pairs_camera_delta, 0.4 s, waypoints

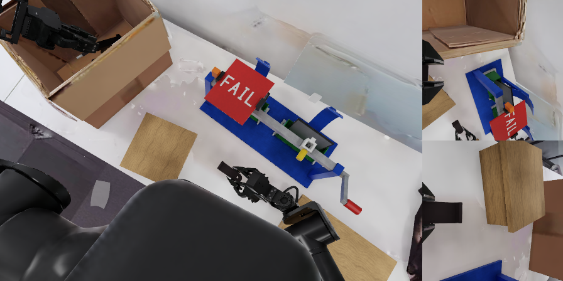R 76 113 897, -66 -32 68, 56 -81 16, 28. L -294 -237 660, 71 12 69, 41 73 -55, 20. Camera 966, 0 -20 -98

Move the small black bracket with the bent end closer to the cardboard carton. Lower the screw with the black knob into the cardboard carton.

R: position x=-23 y=-8 z=+28 rotation rx=-0.8 ry=+0.3 rz=-4.0 grip=-28 | L: position x=-36 y=-30 z=+10 rotation rx=-3.7 ry=-4.2 rz=-6.7 grip=-20
